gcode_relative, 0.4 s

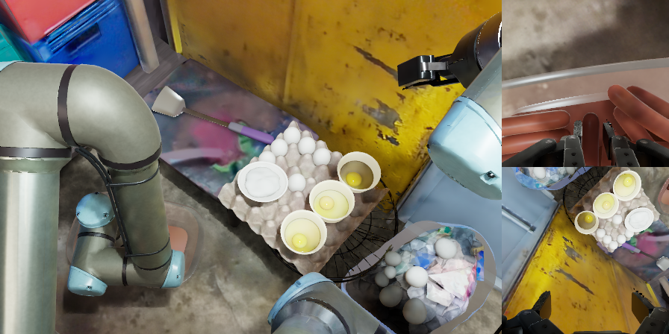R 371 -264 727, 48 -1 -88, -2 100 -2, 87. L 352 305 52, 0 0 -100, 38 93 0, 26. Camera -17 16 1232, 46 -3 -89, -4 -100 1

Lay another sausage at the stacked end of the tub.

T2 G91 G1 X-0.9 Y0.8 Z-19.8 A0.0 B0.0 C0.0 S25.5
